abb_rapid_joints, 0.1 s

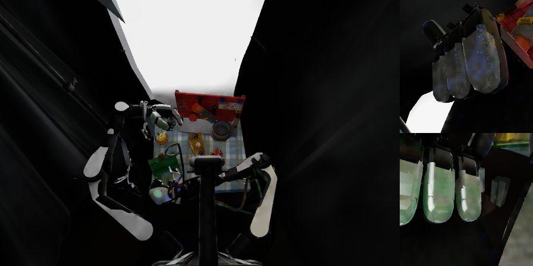R joints -30 -105 49 -36 -11 -106, 230 200 31, 22 6 -97, 38 -93 3, 34, tips 49 108 69, 59 56 80, 27 85 -5, 45 78 -12, 57 81 -32. L joints 7 -68 106 100 -76 -131, 408 128 319, -43 -68 59, 48 -73 -49, 51, tips 35 -112 75, 40 -38 82, 18 -76 6, 34 -76 -8, 48 -75 -21. Camera -30 3 1076, 47 2 -88, 1 -100 -1
T_ROB_R: MoveAbsJ [-30.1,-104.6,49.2,-36.4,-10.7,-105.6], vmax, fine, tool0;
T_ROB_R: g_MoveTo 33.6;
T_ROB_R: Set_thumb [49.1,107.6,69.2];
T_ROB_R: Set_index [59.1,56.2,79.9];
T_ROB_R: Set_middle [27.1,84.9,-4.5];
T_ROB_R: Set_ring [45.1,78.2,-12.1];
T_ROB_R: Set_little [56.7,80.5,-31.7];
T_ROB_L: MoveAbsJ [6.6,-68.4,106.4,100.2,-76.4,-131.2], vmax, fine, tool0;
T_ROB_L: g_MoveTo 51.4;
T_ROB_L: Set_thumb [35.5,-112.0,74.6];
T_ROB_L: Set_index [39.7,-37.7,82.5];
T_ROB_L: Set_middle [18.4,-76.1,5.5];
T_ROB_L: Set_ring [33.6,-75.6,-7.9];
T_ROB_L: Set_little [48.4,-75.3,-21.1];

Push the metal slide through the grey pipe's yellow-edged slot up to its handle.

T_ROB_R: MoveAbsJ [-29.9,-104.6,49.1,-35.5,-10.2,-106.9], vmax, fine, tool0;
T_ROB_R: g_MoveTo 39.4;
T_ROB_R: Set_thumb [49.2,107.1,69.1];
T_ROB_R: Set_index [59.0,56.9,79.6];
T_ROB_L: g_MoveTo 49.6;
T_ROB_L: Set_index [39.8,-38.3,82.3];
